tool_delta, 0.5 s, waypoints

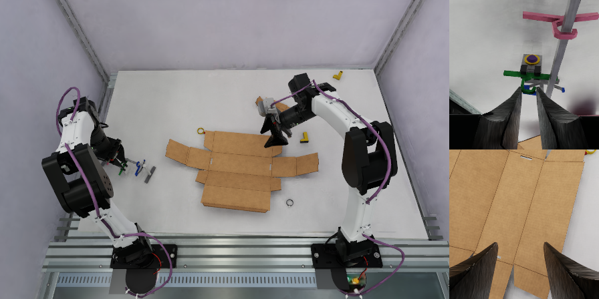R 100 826 516, -82 55 -14, -17 0 99, 51. L -382 862 451, -4 100 -2, 33 3 94, 16. Camera 946, -3 87 50, 100 4 0

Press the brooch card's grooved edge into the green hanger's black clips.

R500500500500500500501 L499500495499499501484
